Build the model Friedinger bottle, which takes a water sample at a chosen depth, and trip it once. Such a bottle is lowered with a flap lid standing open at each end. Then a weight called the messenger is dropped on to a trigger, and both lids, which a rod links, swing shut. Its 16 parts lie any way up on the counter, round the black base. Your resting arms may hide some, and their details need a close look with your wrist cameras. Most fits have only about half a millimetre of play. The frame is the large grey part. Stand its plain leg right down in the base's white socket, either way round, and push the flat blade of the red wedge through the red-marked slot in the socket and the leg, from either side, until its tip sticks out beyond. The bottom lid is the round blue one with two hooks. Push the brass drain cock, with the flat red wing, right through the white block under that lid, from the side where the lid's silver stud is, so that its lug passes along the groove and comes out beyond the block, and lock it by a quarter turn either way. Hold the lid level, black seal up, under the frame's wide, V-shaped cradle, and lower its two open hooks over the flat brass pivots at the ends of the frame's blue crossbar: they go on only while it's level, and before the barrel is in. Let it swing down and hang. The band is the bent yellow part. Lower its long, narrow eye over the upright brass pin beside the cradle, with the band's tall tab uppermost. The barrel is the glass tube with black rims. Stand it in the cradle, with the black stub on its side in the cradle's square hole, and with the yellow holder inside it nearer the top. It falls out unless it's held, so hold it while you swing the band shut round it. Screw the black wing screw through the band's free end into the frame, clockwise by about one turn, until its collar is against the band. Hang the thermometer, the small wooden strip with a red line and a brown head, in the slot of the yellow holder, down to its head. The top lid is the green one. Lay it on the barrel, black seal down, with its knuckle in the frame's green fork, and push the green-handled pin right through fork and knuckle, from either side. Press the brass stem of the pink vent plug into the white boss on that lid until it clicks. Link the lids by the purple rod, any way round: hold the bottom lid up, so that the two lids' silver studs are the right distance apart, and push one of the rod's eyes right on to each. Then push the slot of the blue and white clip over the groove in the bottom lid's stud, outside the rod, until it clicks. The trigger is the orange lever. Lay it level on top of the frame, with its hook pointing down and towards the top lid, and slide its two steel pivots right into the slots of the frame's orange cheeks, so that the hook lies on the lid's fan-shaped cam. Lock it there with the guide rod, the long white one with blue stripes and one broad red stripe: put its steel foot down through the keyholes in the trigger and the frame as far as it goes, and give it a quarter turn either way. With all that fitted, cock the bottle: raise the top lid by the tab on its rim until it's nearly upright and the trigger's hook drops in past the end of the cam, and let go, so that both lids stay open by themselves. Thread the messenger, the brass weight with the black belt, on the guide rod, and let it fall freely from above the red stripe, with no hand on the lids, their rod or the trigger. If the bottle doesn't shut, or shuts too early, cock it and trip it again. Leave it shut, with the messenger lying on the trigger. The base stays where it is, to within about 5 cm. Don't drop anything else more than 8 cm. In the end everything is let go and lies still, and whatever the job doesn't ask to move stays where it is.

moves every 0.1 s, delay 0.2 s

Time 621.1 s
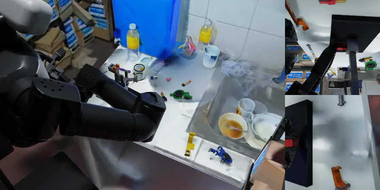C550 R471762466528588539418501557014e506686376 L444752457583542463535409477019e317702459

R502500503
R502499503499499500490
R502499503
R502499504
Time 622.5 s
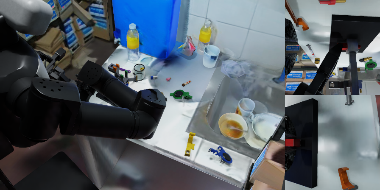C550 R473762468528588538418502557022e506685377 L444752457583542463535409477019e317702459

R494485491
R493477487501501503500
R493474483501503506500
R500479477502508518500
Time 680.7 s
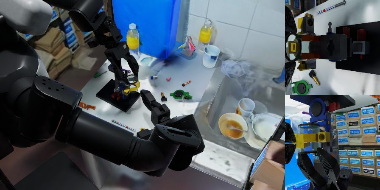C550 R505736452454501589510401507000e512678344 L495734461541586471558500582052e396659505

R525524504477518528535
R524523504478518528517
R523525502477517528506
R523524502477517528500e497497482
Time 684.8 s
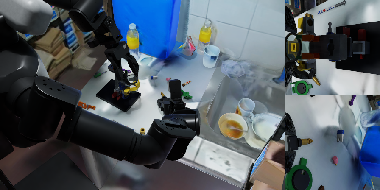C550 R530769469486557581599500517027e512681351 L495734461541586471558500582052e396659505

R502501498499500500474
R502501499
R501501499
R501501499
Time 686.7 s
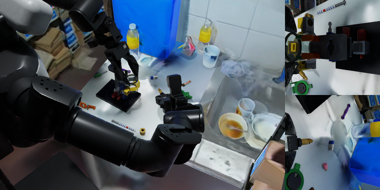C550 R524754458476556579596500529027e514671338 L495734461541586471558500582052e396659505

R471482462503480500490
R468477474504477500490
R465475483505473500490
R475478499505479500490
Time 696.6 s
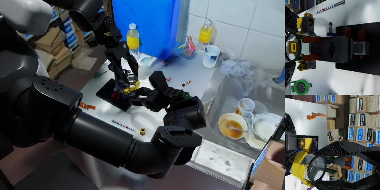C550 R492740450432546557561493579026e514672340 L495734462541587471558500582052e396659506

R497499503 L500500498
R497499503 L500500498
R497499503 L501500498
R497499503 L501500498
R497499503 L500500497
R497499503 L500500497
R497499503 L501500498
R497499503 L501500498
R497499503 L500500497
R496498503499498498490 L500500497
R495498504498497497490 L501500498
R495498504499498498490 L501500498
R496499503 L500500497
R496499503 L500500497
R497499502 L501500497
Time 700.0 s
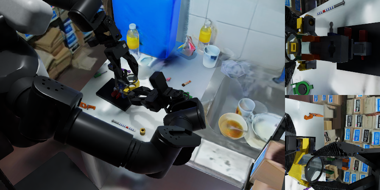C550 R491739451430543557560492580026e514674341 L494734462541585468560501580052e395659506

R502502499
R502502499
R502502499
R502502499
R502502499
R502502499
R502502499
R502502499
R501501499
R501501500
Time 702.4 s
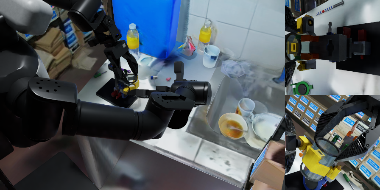C550 R490739451407526526535582545026e512676373 L494733462541586468560501580052e394658506

R501501500
hold
hold
hold
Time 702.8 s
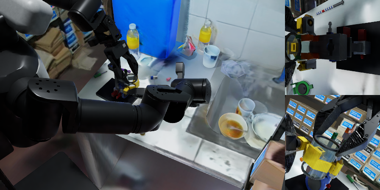C550 R490739451406524525533585541026e510677379 L494733462541586468560500580052e394658506

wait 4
R501501500500500500514
R501501500500500500509
R501500500500500500507
L501500502
L501500502
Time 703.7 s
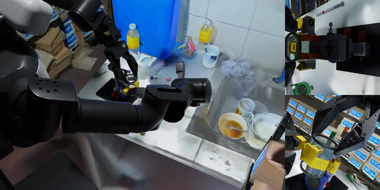C550 R491739451406525525533585541033e510676379 L494734462541586468561501580052e394658506

R499501498
R505500496
R510499493
R512500493509500496481
R510500493519501491481
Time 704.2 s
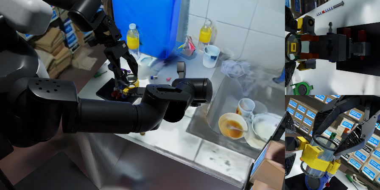C550 R493738450406524525533585542033e511676376 L494734462541586468561501580052e394658506

R506501492529501488485
R500501493535500486494
R497502493537500485500
R497503492537501484500
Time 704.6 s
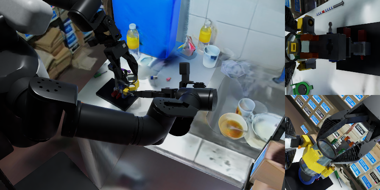C550 R497737450412529538548552571015e513678363 L494734462541586468561501580052e394658506

R497504492536501485500
R497505492536500485500
R499506494536501484500
R498507495537501484500
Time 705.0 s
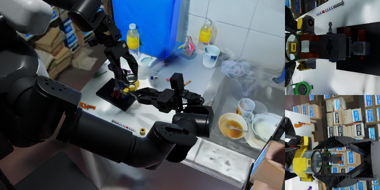C550 R497736449419525552554500584015e510684352 L494734462541586468561501580052e394658506

R498508496526501489500e476533520
R499509497515501494500
R502503499508501497500
R500504500
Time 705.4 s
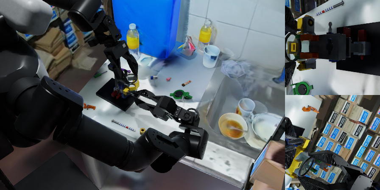C550 R496736448423515562549452573015e503695356 L494734462541586468561501580052e394658506

R499503498
R498503498
R498503498
R498503498
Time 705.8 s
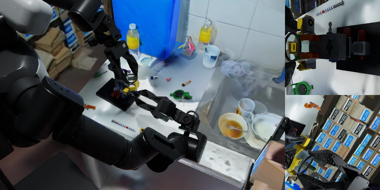C550 R497737448424514564549448570015e501697358 L494734462541586468561501580052e394658506

R498503498
R498503498
R499502498
R499501498
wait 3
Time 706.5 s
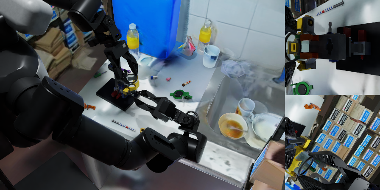C550 R497737448424514563549448570015e501697358 L494734462541586468560501580052e394658506

hold
R497502501
R495502503
R492502505501501500500
R490502507
R491502504
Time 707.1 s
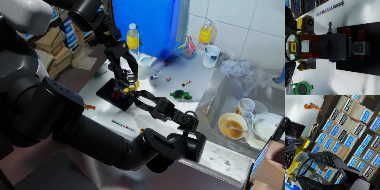C550 R495737449425513564550447569015e501698358 L494734462541586468560501580052e394658506

R495501503
R498501501500500500485
R499500501500500500485
R499500500500500500491
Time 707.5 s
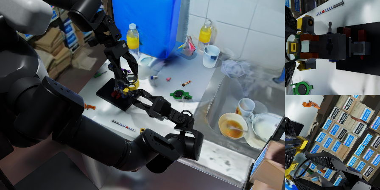C550 R493738450425513564549447569012e500698357 L494734462541586468560501580052e394658506

R499500500500500500494
R499500500500500501494
R499500501500500501494
hold
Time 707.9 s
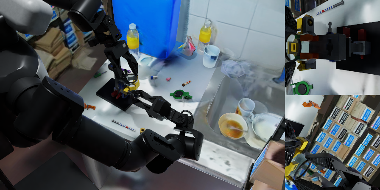C550 R493738450425513564550447569007e500698357 L494734462541586468560501580052e394658506

R499500501495500505494
R498500501489500511494
R497500500481499515494
R498500501477499517494
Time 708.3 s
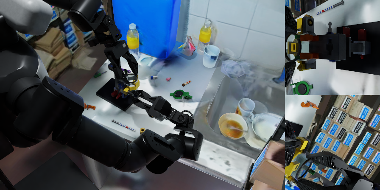C550 R493738450424512564554457572007e501696355 L494734462541586468560501580052e394658506

R497500500475499518494
R497500500475500518494
R497499500475499517494
R498499500475499518494
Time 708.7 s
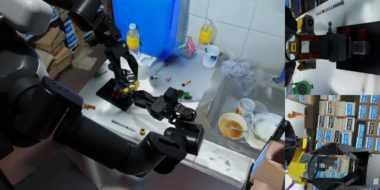C550 R493738450421513560560495580007e505692351 L494734462541586468560501580052e394658506

R498499501475499518494e504495504
R498499501475499517494e502497508
R499499502476500517494
R499499502476500518494
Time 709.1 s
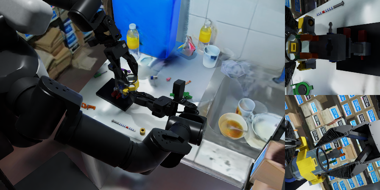C550 R492739450417512554553547571007e508687352 L494734462541585468561501580052e394658506

R499499502476500518494
R499499502476500517494
R500499502475499517494
R500499502475499518494
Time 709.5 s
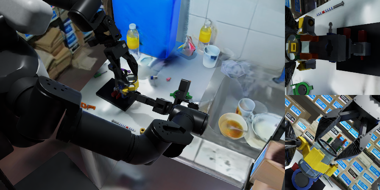C550 R492739450415508551538578551007e509686358 L494734462541586468561501580052e394658506

R499499502475500518494
R499499502475500517494
R500500502482500513494
R500500502488500509494
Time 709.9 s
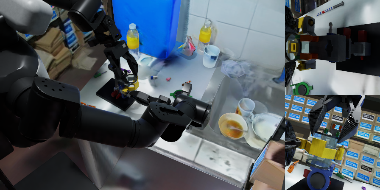C550 R491738450413503549513598517007e508684371 L494734462541586468561501580052e394658506

R500500501494500504494
hold
hold
hold
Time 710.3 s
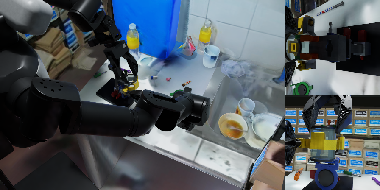C550 R491738450413500549502600503007e505684381 L494734462541586468561501580052e394658506

R500500501500500500514
R500500501500500500509
R500500501500499500507
R500499500
R505499497
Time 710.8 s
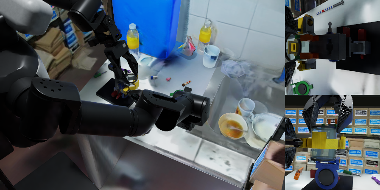C550 R491739450412501548502600502015e505684381 L494734462541586468560500580052e394658506

R512498493
R513499493509501491500
R511501493519500481500
R506496496528500475500
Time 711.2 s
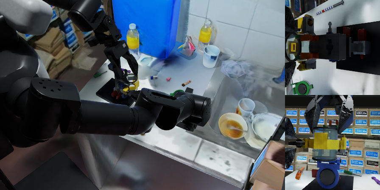C550 R493739448412502548505600505015e506683379 L494734462541586468560500580052e394658506

R499496498532500471500
R496495498533500470500
R496496496533499470500
R496498496533499470500
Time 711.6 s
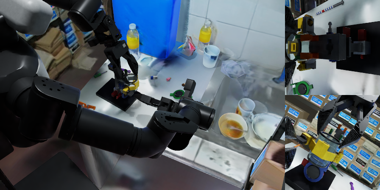C550 R496740448417518553544580542015e512680356 L494734462541586468560501580052e394658506

R496500496532500470500e488509461
R495501496532500470500e486512468
R497499496532500470500
R498501496531500470500
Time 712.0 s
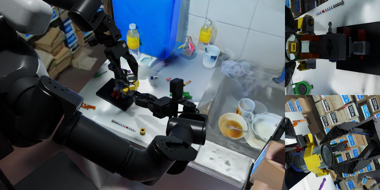C550 R496739448430527566570513570015e509682338 L494734462541586468560501580052e394658506

R499502496531500469500
R499503497531501469500
R499502498532500470500e485524502
R502501499529500473500e483525505
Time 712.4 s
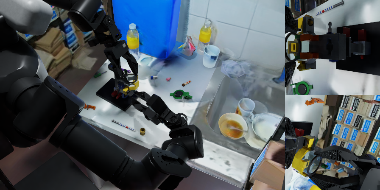C550 R495738447441525577563455563015e505686333 L494734462541586468560501580052e394658506

R505501500519502483500
R505499500521502480500
R502498500530501471500
R502496499536501466500
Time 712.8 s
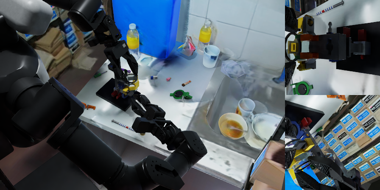C550 R494739447448515584536415537015e499694334 L494734462541586468560501580052e394658506

R503495498533501470500e482514490
R502495496529500473500e485510490
R500496496518499483500e490506493
R498497498507499494500
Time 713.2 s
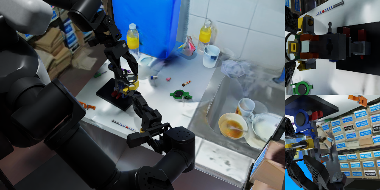C550 R495738447452501588504400503015e495698333 L494734462541586468560501580052e394658506

hold
hold
hold
R499500503
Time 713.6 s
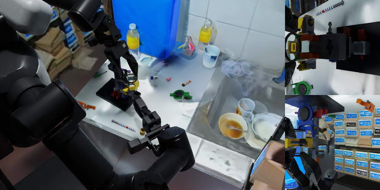C550 R494738446451499587498400497015e493700332 L494734462541586468560501580052e394658506

R497500506
R495499509
R494499511499499500500
R496498509
R498498507
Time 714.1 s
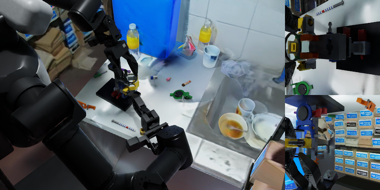C550 R493738449451499587499400498015e493701333 L494734462541586468560501580052e394658506

R499500503500500500485
R499500502500500500485
R500500501500500500491
R500500501500500500494
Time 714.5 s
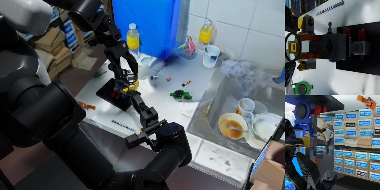C550 R492737451451499587498400498008e493701334 L494734462541586468560501580052e394658506

R500500501500500500494
R500500501500500500494
R500500501494498505494
R500500501487496509494
R501499502481497514494
R501500502476499517494
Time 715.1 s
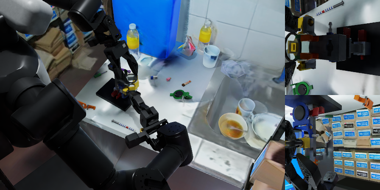C550 R492738451449502586504400505007e494701336 L494734462541586468561501580052e394658506

R500500501475500518494
R499500500473500519494
R499500500472500521494
R498500500471499521494
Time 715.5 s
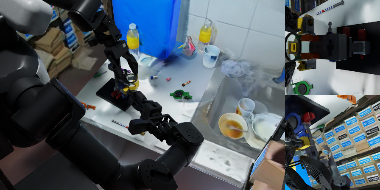C550 R492738451446517582526411536007e498697338 L494734463541586468560501580052e394658506

R498500500471499520494
R499499501473499518494
R499499501474500518494
R499499501475500518494
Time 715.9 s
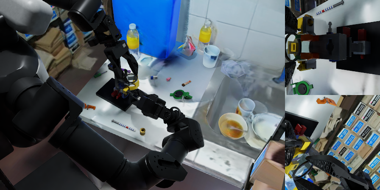C550 R492738451437533570551449570007e504690337 L494734463541586468560501580052e394658506

R499499501475500518494
R499498501475500518494
R499498502475500518494
R500498502475500518494e504501525
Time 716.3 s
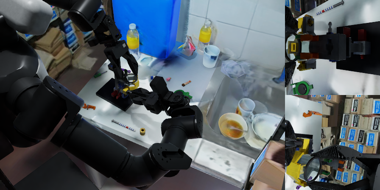C550 R491739451427538556559495580007e507686341 L494734462541586468560501580052e394658506

R501498502475499518494e503502530
R501498503475500518494
R501498503481500513494
R501498503488500508494
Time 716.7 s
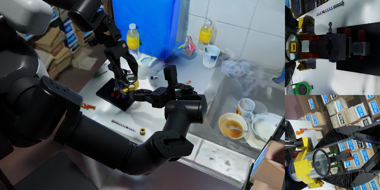C550 R491739451417535543555536575007e509686349 L494734462541586468561501580052e394658506

R501499502495500504494
R501499502
hold
hold
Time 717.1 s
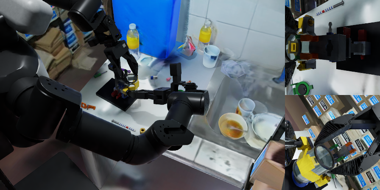C550 R491739451413532538550553569007e509685357 L494734462541586468560501580052e394658506

hold
R501499501500501500514 L500500500500500500514
R500499501500501500509 L500500500500500500512
R500500500500500500507 L500500500500500500509
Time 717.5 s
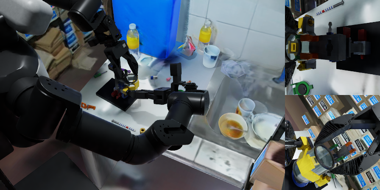C550 R491739451413532538550553568008e509685357 L494734462541586468560501580052e394658506

R501500498
R501500498 L500499500
hold
hold
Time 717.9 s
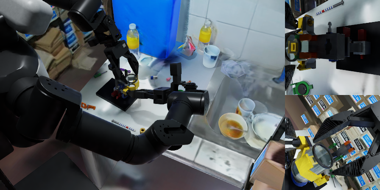C550 R491738451413532538550553568015e510685357 L494734462541586468560501580062e394658507

hold
R508499495 L497493502
R516497491 L494487504
R526496491499504498500 L493479507
R530496493498506497500 L492476508
R532497508493516493500 L494479507
R531498522489525490500 L496485504
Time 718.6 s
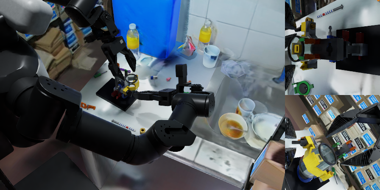C550 R499737448415534541553553566015e511683354 L491727464540586468560501580062e392655508

R529496525490526489514 L498493502
R528498525490526489514 L500497501
R527502525489526489511
R527505525489526489500
